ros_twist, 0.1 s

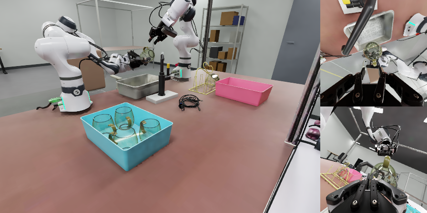R 10 45 251, 91 28 32, 10 -87 48, 7. L 53 46 379, -67 -17 -72, -9 -95 31, 46. Camera 990 -823 429, -64 65 -40, 71 70 1

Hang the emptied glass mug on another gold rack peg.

right_twist: {linear: {x: -0.003, y: 0.000, z: 0.000}, angular: {x: 0.00, y: 0.00, z: 0.00}}
right_gripper: {position: 0.000}
left_twist: {linear: {x: 0.006, y: 0.002, z: -0.001}, angular: {x: 0.01, y: 0.00, z: 0.02}}
left_gripper: {position: 0.046}
